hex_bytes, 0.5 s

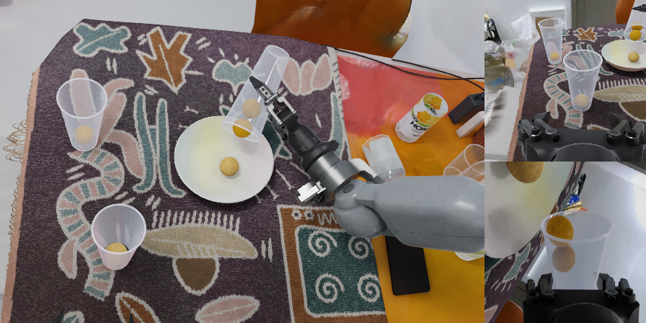R 221 747 575, -59 10 80, -42 -88 -20, 65. L -16 743 140, 2 58 81, 100 2 -3, 89. Camera 865, 22 85 47, 97 -25 0

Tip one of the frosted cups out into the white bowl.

82A87E7BB76B77A6C554E800800800800800800000
